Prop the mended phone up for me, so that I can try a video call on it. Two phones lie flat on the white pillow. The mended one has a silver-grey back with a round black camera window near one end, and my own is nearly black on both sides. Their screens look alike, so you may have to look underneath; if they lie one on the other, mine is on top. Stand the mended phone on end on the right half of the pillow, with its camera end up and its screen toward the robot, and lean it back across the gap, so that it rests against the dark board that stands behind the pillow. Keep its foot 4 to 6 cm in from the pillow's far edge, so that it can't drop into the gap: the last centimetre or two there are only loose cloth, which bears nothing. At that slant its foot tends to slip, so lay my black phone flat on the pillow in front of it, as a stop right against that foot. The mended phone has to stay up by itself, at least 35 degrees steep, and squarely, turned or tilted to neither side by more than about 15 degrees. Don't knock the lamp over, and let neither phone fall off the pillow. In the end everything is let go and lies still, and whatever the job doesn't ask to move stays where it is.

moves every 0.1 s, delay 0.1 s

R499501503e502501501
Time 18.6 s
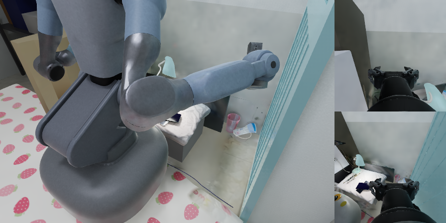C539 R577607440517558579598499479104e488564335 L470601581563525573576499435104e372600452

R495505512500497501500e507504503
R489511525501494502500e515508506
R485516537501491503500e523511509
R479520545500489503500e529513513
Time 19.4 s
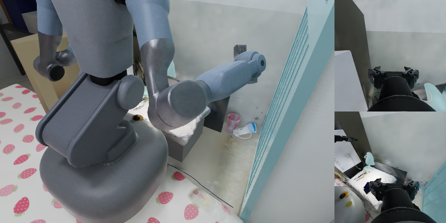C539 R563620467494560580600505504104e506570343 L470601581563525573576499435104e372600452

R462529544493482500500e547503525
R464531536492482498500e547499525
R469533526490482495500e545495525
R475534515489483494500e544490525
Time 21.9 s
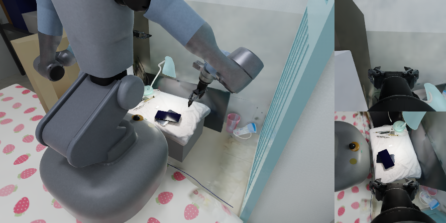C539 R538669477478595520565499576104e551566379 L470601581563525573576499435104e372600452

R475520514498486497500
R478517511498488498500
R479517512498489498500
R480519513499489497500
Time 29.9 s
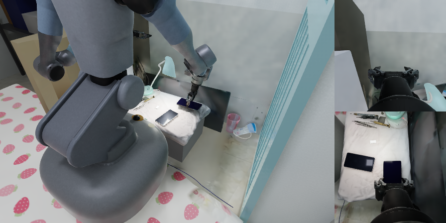C539 R541702520484598510551500586079e533583439 L470601581563525573576499435104e372600452

R503507503
R503505503
R502504503
R500504503
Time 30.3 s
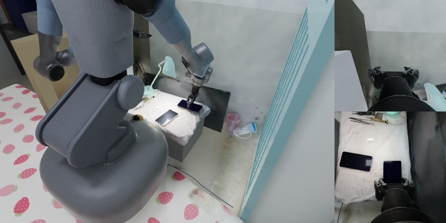C539 R541706521484598510552500585079e531583442 L470601581563525573576499435104e372600452

R501504502
R501504502
R501504502
R501502502
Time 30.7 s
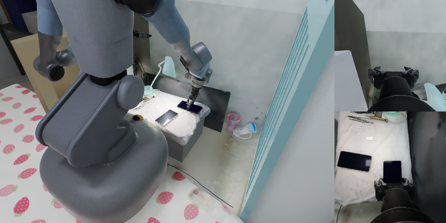C539 R541708521484598510552500585079e530583444 L470601581563525573576499435104e372600452

R500501502
hold
R500501501500500500517
R500501501500500500517
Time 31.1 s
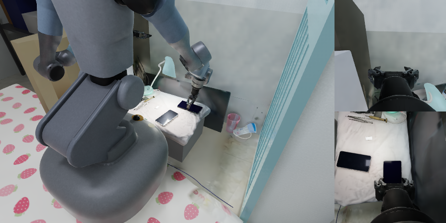C539 R542709521484598510552500585080e529583445 L470601581563525573576499435104e372600452

R500500500500500500514
hold
hold
hold
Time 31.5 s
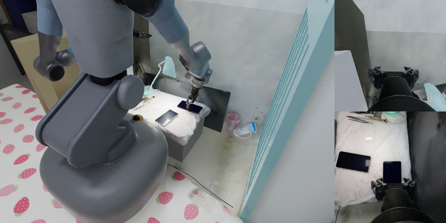C539 R541709522484598510552500585095e530582446 L470601581563525573576499435104e372600452

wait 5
Re511491502
Re521481507
R507500499500498497500e523475513
R508500498500498497500e520472517
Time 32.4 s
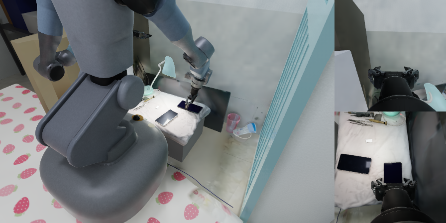C539 R539709522481598511553501585095e533579447 L470601581563525573576499435104e372600452

R512500498500499497500e516470522
R519497501500501496500e514465528
R520497502501502496500e510461535
R520497502501502496500e507464533
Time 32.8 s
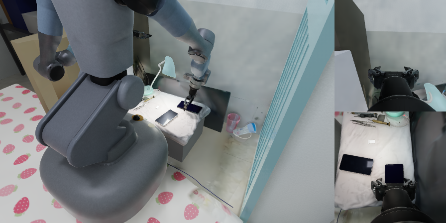C539 R536709521480598510551502586096e537573452 L470601581563525573576499435104e372600452

R522497501501502496500e506469528
R526497500501502495500e505474523
R528497499500503495500
R529497499500503495500
